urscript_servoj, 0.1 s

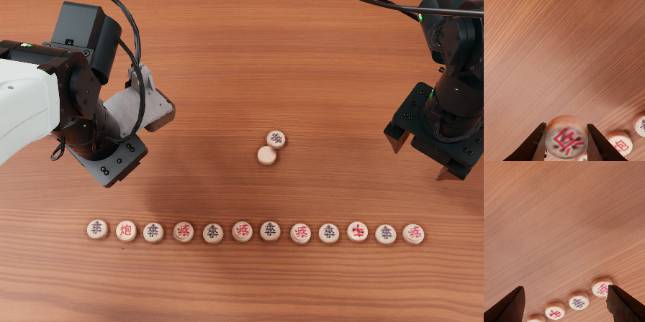R joints 9 101 71 -60 -1 45, 307 -202 84, -1 0 -100, -60 -80 0, 58. L joints -11 93 58 -45 3 36, 305 182 77, 16 -8 -98, -72 -70 -6, 23. Camera -7 20 707, 44 1 -90, 1 -100 0
servoj([0.1565, 1.7608, 1.2368, -1.0545, -0.0098, 0.7773]) # right
rq_move(94) # right
servoj([-0.1991, 1.6251, 1.0174, -0.7929, 0.0564, 0.6200]) # left
rq_move(190) # left

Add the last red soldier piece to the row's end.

rq_move(91) # right
servoj([0.0059, 1.4016, 0.7776, -0.7605, 0.0839, 0.7785]) # left
rq_move(255) # left
